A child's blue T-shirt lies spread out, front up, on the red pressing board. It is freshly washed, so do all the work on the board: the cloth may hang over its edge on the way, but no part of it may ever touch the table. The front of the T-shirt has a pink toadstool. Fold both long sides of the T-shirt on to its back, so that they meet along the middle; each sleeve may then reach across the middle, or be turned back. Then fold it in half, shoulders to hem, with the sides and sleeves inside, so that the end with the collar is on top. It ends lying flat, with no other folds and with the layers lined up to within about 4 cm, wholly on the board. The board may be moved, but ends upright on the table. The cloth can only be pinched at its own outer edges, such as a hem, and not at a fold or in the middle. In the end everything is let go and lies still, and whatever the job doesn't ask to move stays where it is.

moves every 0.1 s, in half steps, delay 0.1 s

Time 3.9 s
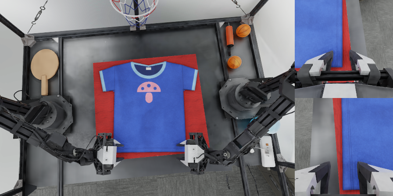C580 R526705230435576496500495400042 L472705231563578497503494400042

R505532507 L491528505
R505528509 L491526505
R505524509 L493520505
R507522509 L491520505
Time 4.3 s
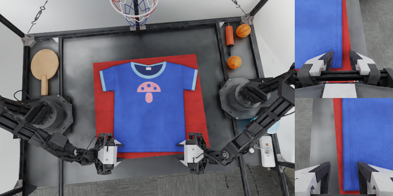C580 R526706230434575496500495400042 L473706230563578497503494400042

R505520509 L491518507
R505520509 L491518507
R505520509 L495514506
R503514506 L496512504
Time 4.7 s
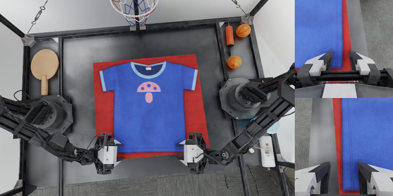C580 R526707231435576497500496400042 L472707231563578497502495400042

R504512504 L496510504
R504510504 L496510504
R504510504 L496510504
R504508504 L496510504
R504502504500502498460 L494502503502498502460
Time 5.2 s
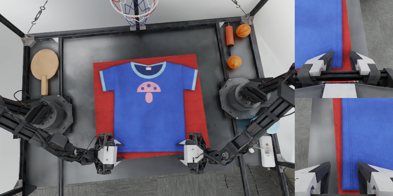C580 R526708231435576497501496400042 L472707231563578497502495400042

R506496505500502498460 L493494505502498502460
R506494499498500498472 L492496495500500502472
R504498502500500498489 L496496502500500502489
R500496504500500500489 L500496502500500500489
